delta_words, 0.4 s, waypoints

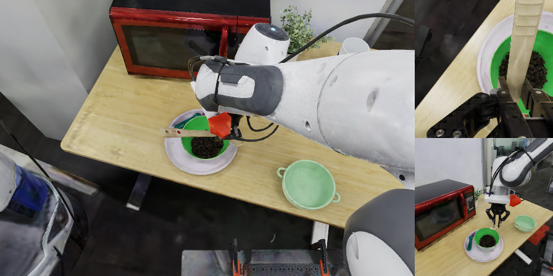R 30 716 379, -27 95 -13, -38 2 92, 20. Camera 889, 0 89 46, 100 0 0

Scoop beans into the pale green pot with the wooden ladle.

R right 71 up 14 near 45 cw 5 tipleft 2 close 20
